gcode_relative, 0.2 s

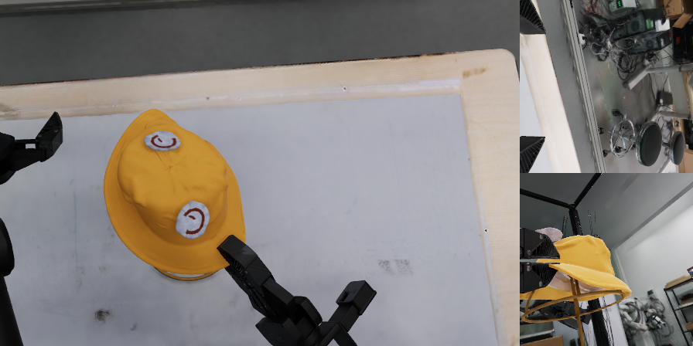R 332 41 214, 75 55 37, 9 47 -88, 6. L 575 328 161, 76 -22 -61, -28 -96 1, 108. Camera 153 11 1203, 27 -2 -96, -7 -100 0

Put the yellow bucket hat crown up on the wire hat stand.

T1 G91 G1 X0.3 Y-0.5 Z0.7 A0.0 B0.0 C0.0 S0.0
